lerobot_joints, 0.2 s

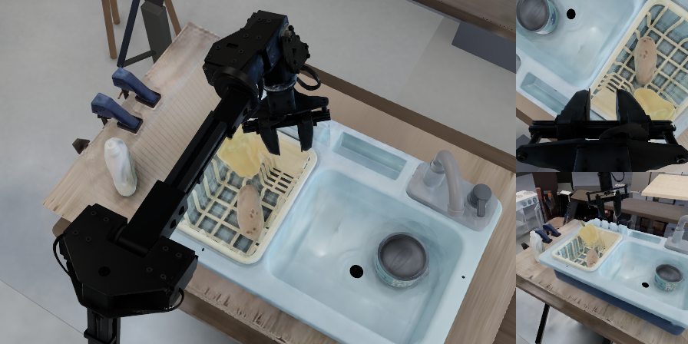R joints 3 18 -18 -13 97 -31, 371 -22 176, -10 -26 -96, -54 82 -16, 29. Camera 14 -178 840, 40 22 -89, 49 -87 0
{"j1.pos": 2.8, "j2.pos": 17.8, "j3.pos": -18.4, "j4.pos": -13.0, "j5.pos": 97.2, "j6.pos": -30.9, "grip.pos": 52}

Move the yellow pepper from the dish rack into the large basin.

{"j1.pos": 18.2, "j2.pos": 27.0, "j3.pos": -29.3, "j4.pos": -22.3, "j5.pos": 108.5, "j6.pos": -24.2, "grip.pos": 52}
